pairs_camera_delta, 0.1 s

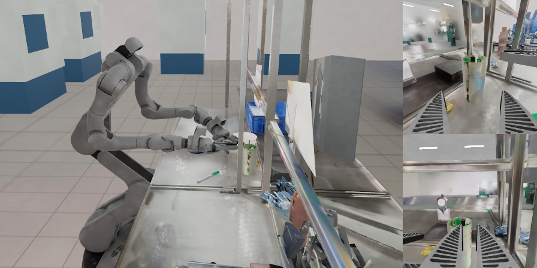R 167 61 1788, 100 6 5, 3 35 -94, 29. L 192 81 1923, 58 58 -57, -78 21 -59, 119. Camera 837, 0 -94 -34

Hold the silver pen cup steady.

R: position x=+10 y=-4 z=+3 rotation rx=-0.1 ry=+0.0 rz=-1.3 grip=+1 | L: position x=+8 y=+4 z=-8 rotation rx=+0.1 ry=+1.9 rz=+0.7 grip=-1
